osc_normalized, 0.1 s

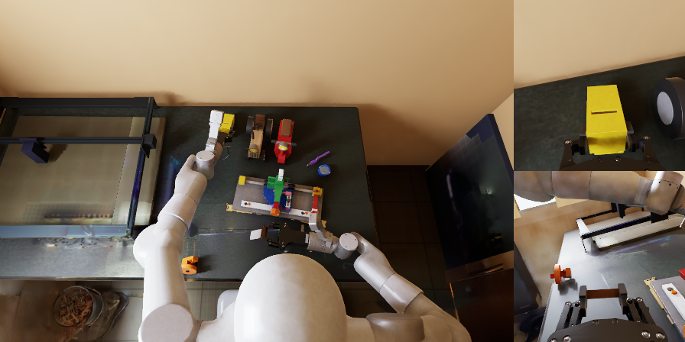R 315 20 108, 16 99 5, 97 -15 -18, 38. L 740 182 56, 85 -16 -49, -19 -98 0, 46. Camera 36 52 1191, 42 0 -91, 0 -100 0

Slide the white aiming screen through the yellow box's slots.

[0.000, 0.000, 0.000, 0.000, 0.000, 0.000, 1.00, 0.000, 0.003, 0.103, 0.000, 0.000, 0.000, 0.97]
